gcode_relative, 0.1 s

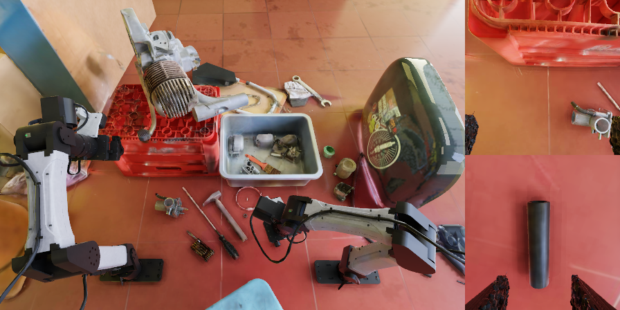R 114 -128 70, 12 4 -99, 30 -95 0, 44. L 274 390 316, 48 -3 -88, 0 -100 3, 94. Camera -142 7 937, 54 2 -84, 1 -100 -1

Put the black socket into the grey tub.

T1 G91 G1 X0.7 Y1.3 Z-8.8 A0.2 B-0.2 C0.0 S42.9
